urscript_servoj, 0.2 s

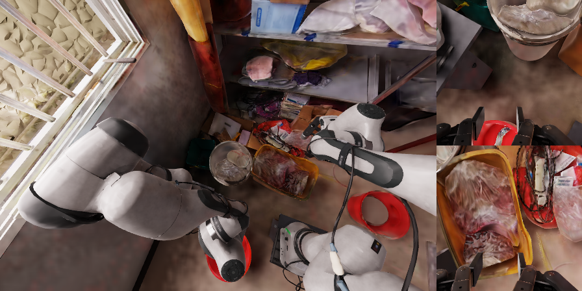R joints 63 -11 -58 -149 -9 140 -53, 419 -254 578, -4 7 -100, 90 -42 -7, 49. L joints -137 -12 35 -165 24 137 -154, -41 50 512, 22 23 -95, 51 -85 -9, 46. Camera 76 -5 1346, 28 27 -92, 34 -93 -17
servoj([1.1011, -0.1957, -1.0064, -2.5958, -0.1541, 2.4453, -0.9178]) # right
rq_move(114) # right
servoj([-2.3894, -0.2145, 0.6163, -2.8821, 0.4155, 2.3852, -2.6899]) # left
rq_move(124) # left

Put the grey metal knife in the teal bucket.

rq_move(113) # right
servoj([-2.1752, -0.5924, 0.5559, -2.9377, 0.5120, 2.0690, -2.6918]) # left
